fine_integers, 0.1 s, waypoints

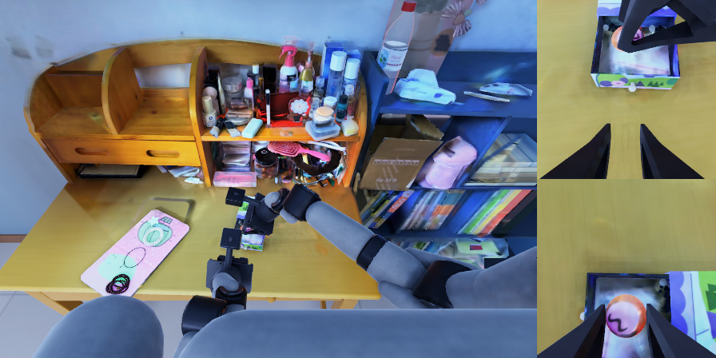R 486 121 58, 7 57 -82, 99 -13 0, 32. L 389 138 47, 76 -11 -64, -14 -99 1, 24. Base. Camera 63 62 675, 70 0 -71, 0 -100 0
48588,12116,5766,-20056,-17608,-6324,3210,38854,13824,4707,27865,-1899,12947,2354,0,0,0

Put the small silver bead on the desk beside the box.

48263,12116,3582,-20033,-17612,-6224,2931,38823,13809,4609,27936,-1975,13002,2379,0,2,-2
